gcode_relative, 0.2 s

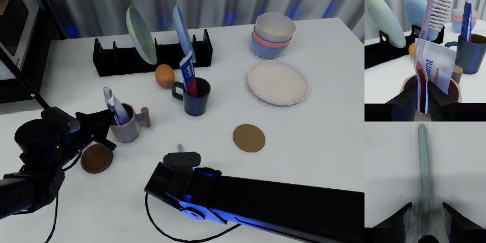R 274 -21 14, 50 -2 -87, -5 -100 -1, 35. L 439 158 118, 75 -62 -21, -63 -77 2, 12. Camera 82 15 598, 54 -7 -84, -14 -99 0

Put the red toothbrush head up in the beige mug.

T1 G91 G1 X0.0 Y0.0 Z0.0 A0.0 B0.0 C0.0 S34.9
T2 G91 G1 X0.4 Y-0.2 Z-0.1 A0.0 B0.0 C0.0 S0.0
